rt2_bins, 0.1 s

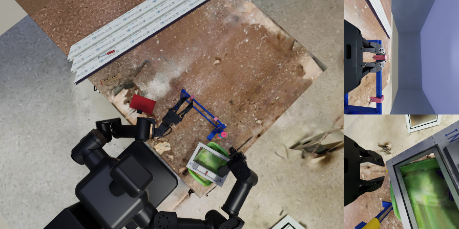R 551 -324 72, 33 -2 -94, 6 100 0, 41. L 538 90 288, 100 7 -1, 7 -100 -1, 18. Camera 247 -63 1492, 13 13 -98, 72 -69 0

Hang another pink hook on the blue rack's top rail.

0 128 128 128 128 128 128 144 129 128 129 128 128 128 255
